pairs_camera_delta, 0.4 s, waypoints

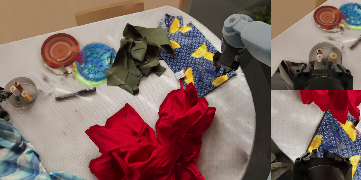R 312 -60 1339, 0 38 92, -86 -46 19, 15. L -441 4 1239, 22 -5 97, 88 43 -18, 36. Camera 1236, 0 -38 -93

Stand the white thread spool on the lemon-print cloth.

R: position x=-9 y=-23 z=-53 rotation rx=+0.1 ry=+0.2 rz=-0.1 grip=+1 | L: position x=+9 y=-1 z=+31 rotation rx=+0.1 ry=+0.2 rz=+0.1 grip=+1
